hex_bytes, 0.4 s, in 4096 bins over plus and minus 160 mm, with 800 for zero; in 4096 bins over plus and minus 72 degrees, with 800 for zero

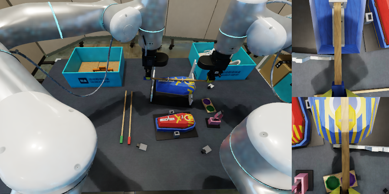R 340 513 509, 0 100 0, 5 0 100, 7. L 9 507 529, 1 100 0, -7 0 -100, 14. Camera 736, 0 79 61, 100 0 0

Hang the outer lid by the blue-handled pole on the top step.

82AB5F7998077FE85CFFF7E33AC7957FC80685FFFF
